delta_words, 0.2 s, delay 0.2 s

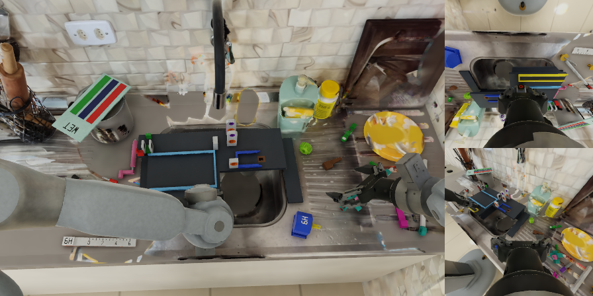R 293 791 341, -40 78 48, 78 1 63, 102. L -46 860 336, -3 86 51, -100 0 -6, 26. Camera 952, 0 88 48, 100 0 0

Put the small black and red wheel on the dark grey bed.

L right 1 down 3 near 1 tipaway 0 close 26
